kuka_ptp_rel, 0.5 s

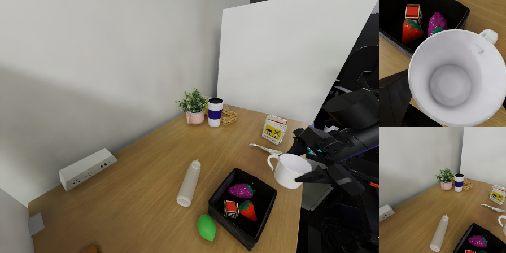R joints 19 98 71 -24 -7 -8, 423 163 336, 56 31 -77, 49 -87 1, 68. Camera 491 538 652, 54 -66 -53, -79 -61 -4

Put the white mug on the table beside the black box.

PTP_REL {A1 -7.59, A2 12.78, A3 5.31, A4 8.23, A5 4.62, A6 5.35}
GRIP(56.8)
